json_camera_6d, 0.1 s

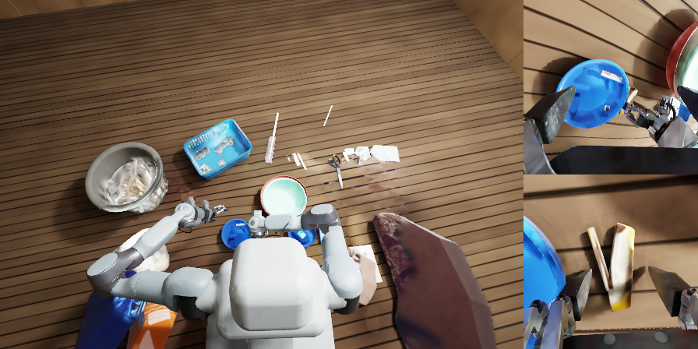R -17 370 1477, 1 41 91, 100 -3 0, 63. L -222 225 1336, 43 16 89, 76 -60 -25, 101. Camera 1517, -1 -40 -92
{"right": {"position": [-0.017, 0.370, 1.477], "rotation": [-0.029, -0.914, 0.406, 1.000, -0.031, 0.002], "gripper": 0.063}, "left": {"position": [-0.222, 0.225, 1.336], "rotation": [-0.495, -0.780, 0.384, 0.755, -0.604, -0.253], "gripper": 0.101}}

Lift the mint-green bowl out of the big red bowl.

{"right": {"position": [-0.018, 0.366, 1.465], "rotation": [-0.030, -0.914, 0.405, 1.000, -0.030, 0.006], "gripper": 0.064}, "left": {"position": [-0.222, 0.226, 1.336], "rotation": [-0.494, -0.780, 0.384, 0.756, -0.604, -0.254], "gripper": 0.101}}
